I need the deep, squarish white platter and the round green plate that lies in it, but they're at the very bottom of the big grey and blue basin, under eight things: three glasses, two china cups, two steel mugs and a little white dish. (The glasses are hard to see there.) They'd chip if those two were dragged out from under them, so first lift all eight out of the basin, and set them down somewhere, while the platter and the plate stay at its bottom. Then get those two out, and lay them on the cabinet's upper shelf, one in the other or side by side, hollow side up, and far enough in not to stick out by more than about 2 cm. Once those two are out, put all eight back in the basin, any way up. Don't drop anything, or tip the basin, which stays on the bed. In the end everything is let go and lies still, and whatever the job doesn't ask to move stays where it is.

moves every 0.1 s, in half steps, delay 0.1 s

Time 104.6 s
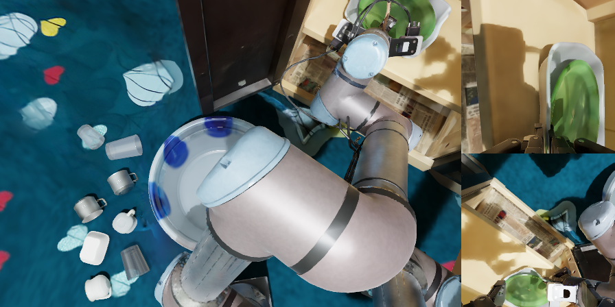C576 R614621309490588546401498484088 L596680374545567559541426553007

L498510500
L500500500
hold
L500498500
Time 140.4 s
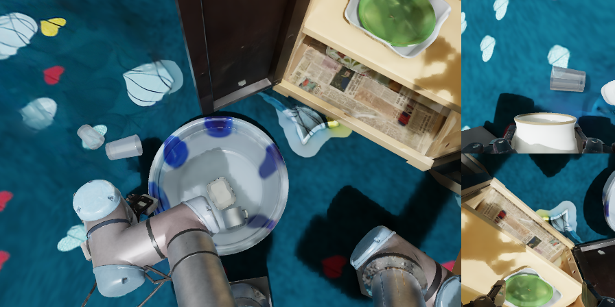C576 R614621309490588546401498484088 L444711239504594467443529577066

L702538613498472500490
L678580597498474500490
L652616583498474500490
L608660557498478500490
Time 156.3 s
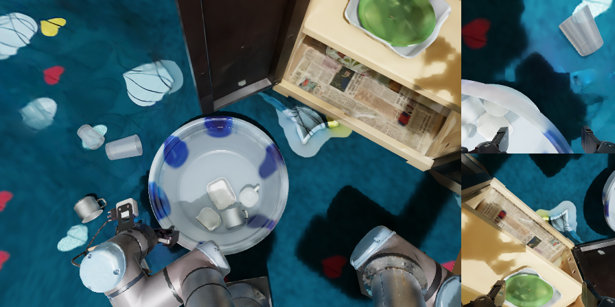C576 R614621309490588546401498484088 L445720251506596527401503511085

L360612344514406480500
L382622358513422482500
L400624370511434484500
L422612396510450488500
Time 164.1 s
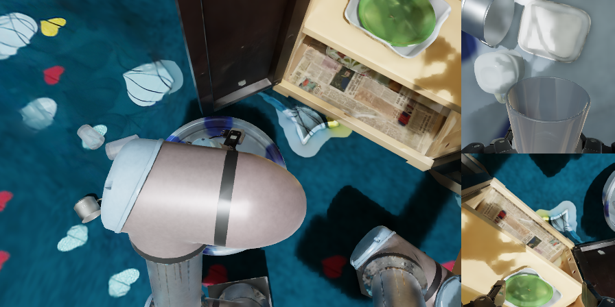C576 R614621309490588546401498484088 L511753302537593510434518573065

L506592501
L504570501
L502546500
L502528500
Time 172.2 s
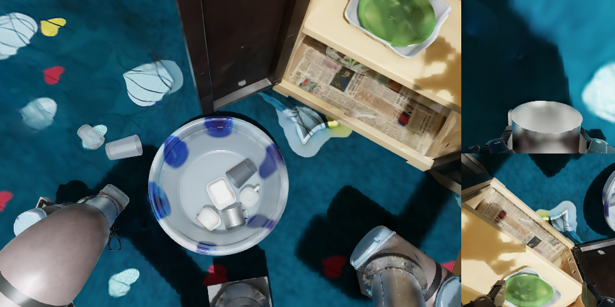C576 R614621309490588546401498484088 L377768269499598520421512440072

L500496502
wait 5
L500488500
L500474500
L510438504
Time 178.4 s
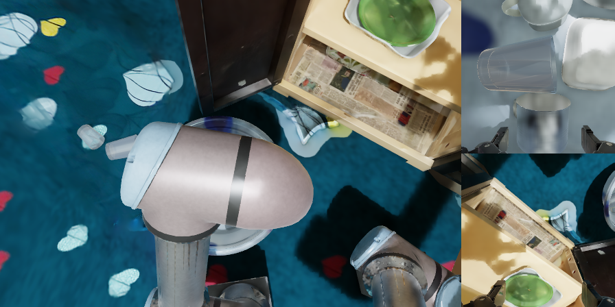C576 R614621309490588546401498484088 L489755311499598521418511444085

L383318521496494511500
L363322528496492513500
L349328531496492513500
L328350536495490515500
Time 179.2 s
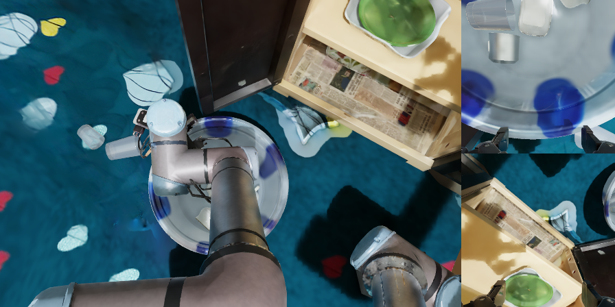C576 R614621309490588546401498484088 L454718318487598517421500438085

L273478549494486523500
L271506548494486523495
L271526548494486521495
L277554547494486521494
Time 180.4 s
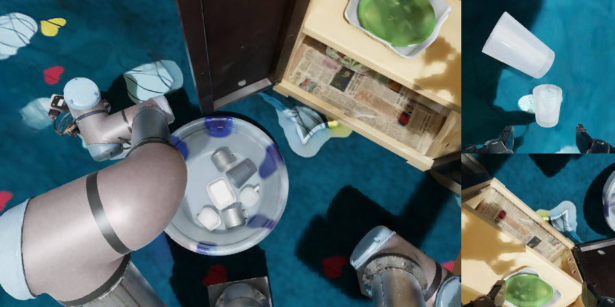C576 R614621309490588546401498484088 L383738334463593509433480428074

L450576510
L469550505
L483532503
L491520503
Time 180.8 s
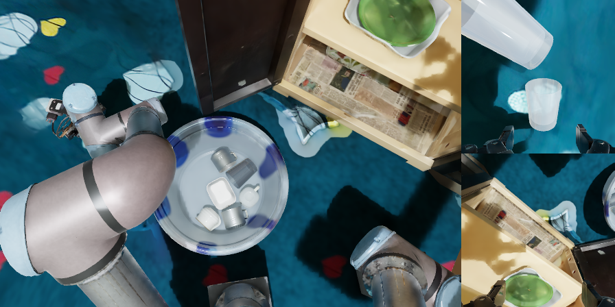C576 R614621309490588546401498484088 L375748336462592508434479428074

L496512501
L498508502
L500506500
hold
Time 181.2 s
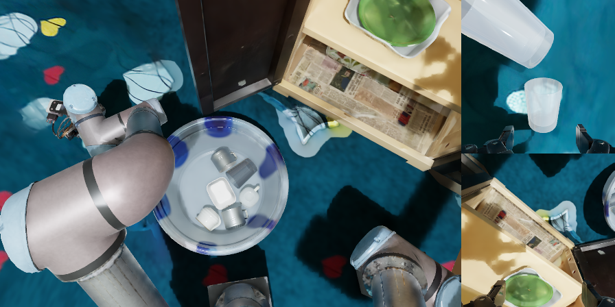C576 R614621309490588546401498484088 L375749336461592508435479427074

hold
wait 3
L496512501
L490524500
L479548503
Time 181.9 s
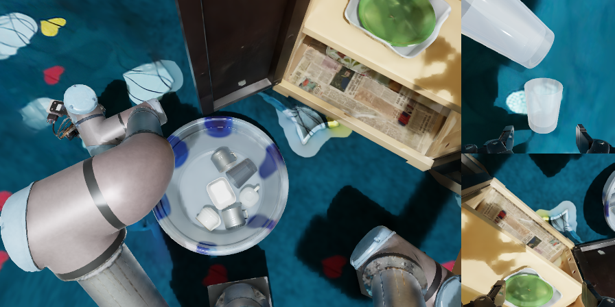C576 R614621309490588546401498484088 L375750336461592508435479427074

L469568505
L463580506
L460588507
L462582508
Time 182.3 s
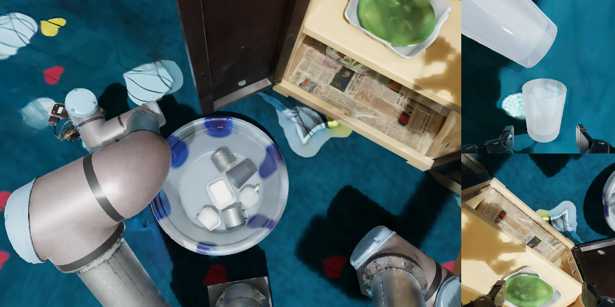C576 R614621309490588546401498484088 L372757336461592508435479427074

L466576506
L473558506
L481544505
L488528502
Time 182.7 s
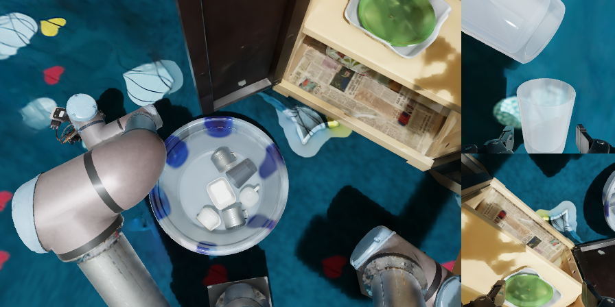C576 R614621309490588546401498484088 L368766337461592508435479427074

L491516503
L496506501500502500460
L498502500500502500460
L500498500500500500460
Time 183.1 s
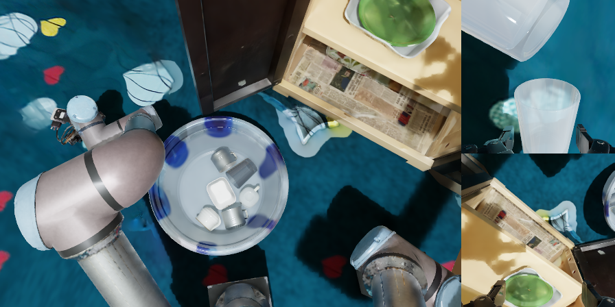C576 R614621309490588546401498484088 L367769337461592508434479428074

hold
L500498500500500500460
L500498500500500500460
L500498500500500500460
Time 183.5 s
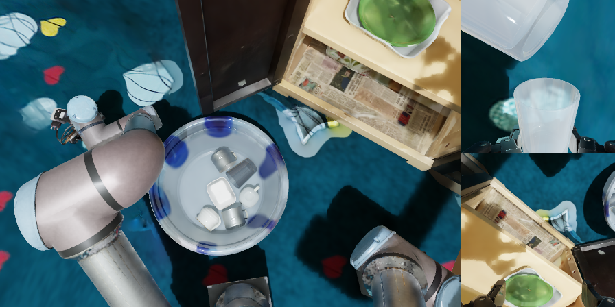C576 R614621309490588546401498484088 L367769337461592508434479428056

L500498500500500500460
L500484500
L500470500
L509430493500498500490
L518392489500494500490
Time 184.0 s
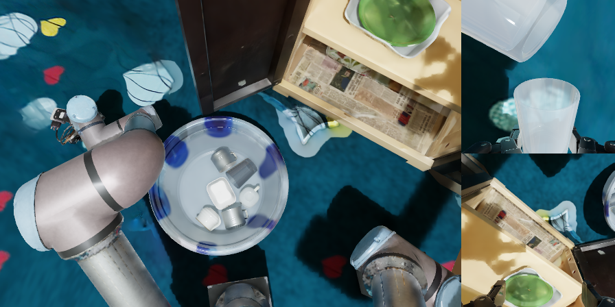C576 R614621309490588546401498484088 L367768337461592508434478428056

L543352473500488498490
L564324458500482498490
L582304445501476496490
L596294435501472496490
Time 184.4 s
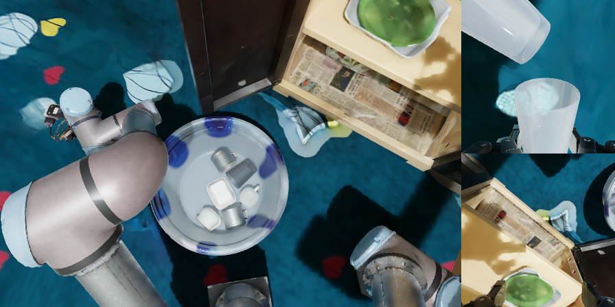C576 R614621309490588546401498484088 L371752334462592506437479425056

L615300422501468496490
L628310412501464496490
L647336399500458498490
L663358388500454498490
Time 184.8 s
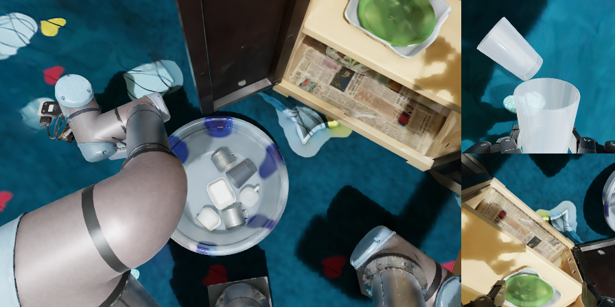C576 R614621309490588546401498484088 L384728325463593501447480417056

L679394376500448500490
L690424370500446500490
L698452363500444500490
L700472359500442500490
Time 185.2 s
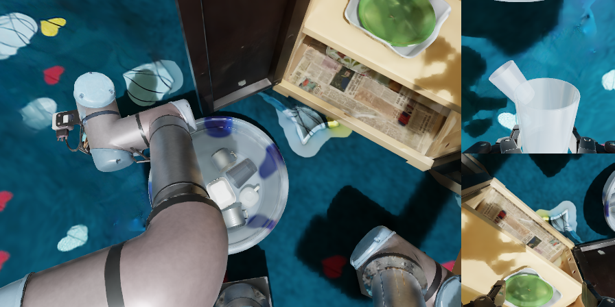C576 R614621309490588546401498484088 L405713311464593493465480408056

L703486358500442502490
L705494358500440502490
L703510358498440502490
L702524360498438502490
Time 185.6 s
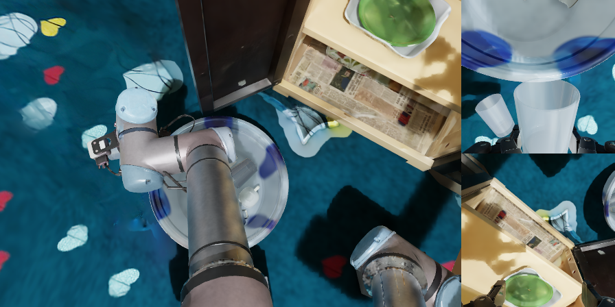C576 R614621309490588546401498484088 L430711295467593484489480403056

L684564371498440502490
L666598384497440504490
L620646415497448504490
L581684441497454504490
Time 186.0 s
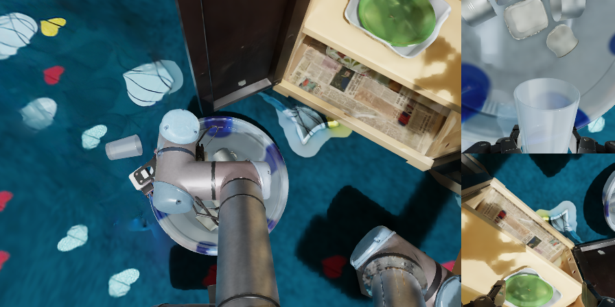C576 R614621309490588546401498484088 L453717279471593476514479403056

L547700463497464504490
L524704480497470504490
L512684488499480504490
L505666493500486502490
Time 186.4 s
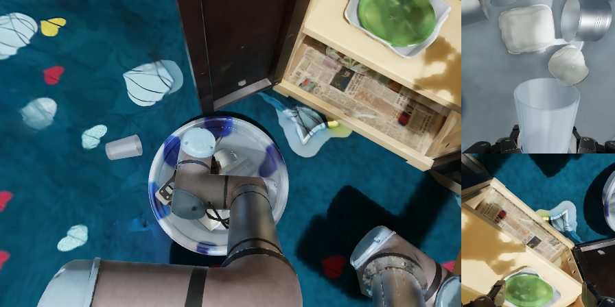C576 R614621309490588546401498484088 L461740274474592470530478407056

L503642494500492502490
L503626496
L500598498
L502576500
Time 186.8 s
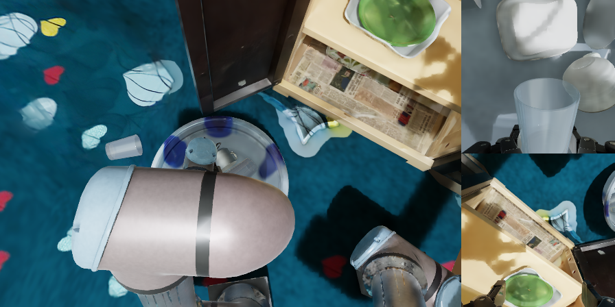C576 R614621309490588546401498484088 L461758273475592469534478409056

L502550502
L502530502
L502516502
L502508502
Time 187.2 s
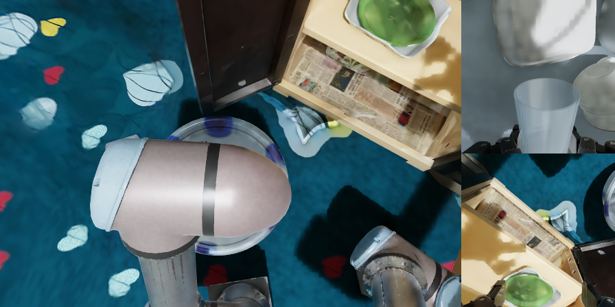C576 R614621309490588546401498484088 L461765273475591468534478409056

L502504502
L500502502
hold
hold
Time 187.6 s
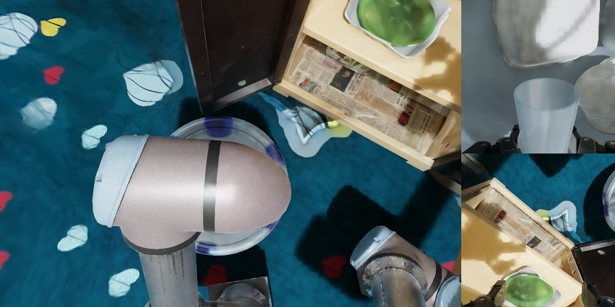C576 R614621309490588546401498484088 L461766273475592469534478409056

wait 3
L500500500500500500514
L500500500500500500513
L500500500500500500513
L500500500500500500513
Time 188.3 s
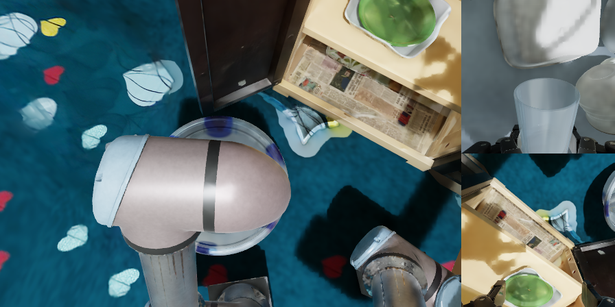C576 R614621309490588546401498484088 L461766273475592469534478409058

L500500500500500500509
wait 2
L503488505
L507476509
L511444520500506498500
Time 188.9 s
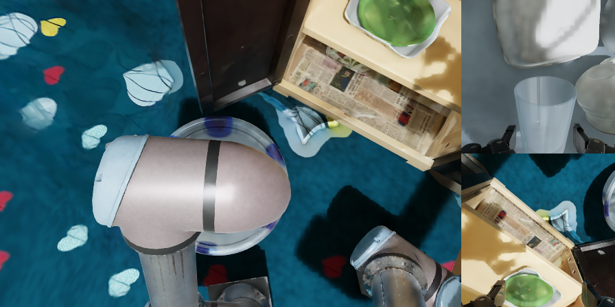C576 R614621309490588546401498484088 L461766273475591469534478409069

L515416529499510496500
L500382536496538489500
L483358540493562483500
L462332544488590476500
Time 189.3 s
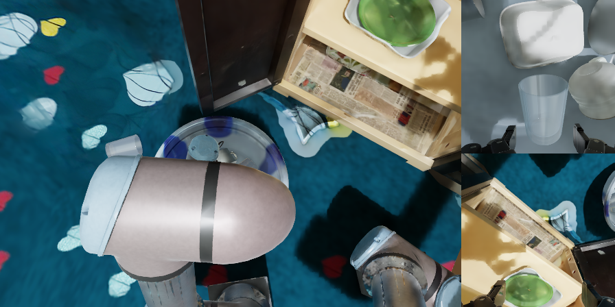C576 R614621309490588546401498484088 L462757276475592469528477407069

L447312548487610471500
L434304552483626467500
L428304555482636464500
L421330560481642466500
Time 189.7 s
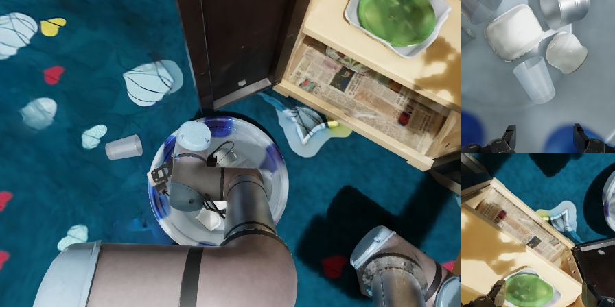C576 R614621309490588546401498484088 L457736282474593475484471406069

L416356563481646468500
L411400568481648470500
L404434573482652475500
L402460577482654477505
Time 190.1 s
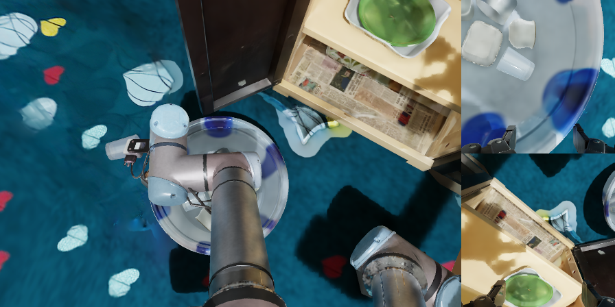C576 R614621309490588546401498484088 L447718289475595483432470433069

L397478580483658481505
L395492582482660485512
L392498585482664487512
L390520587481666491512
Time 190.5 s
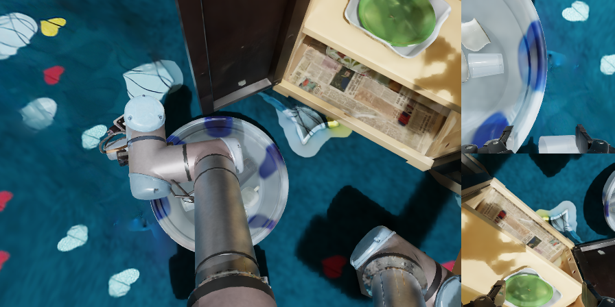C576 R614621309490588546401498484088 L437715298476597492404475485074

L388540589481668493512
L386580588482670497507
L385616590482672499507
L390644585483664503500
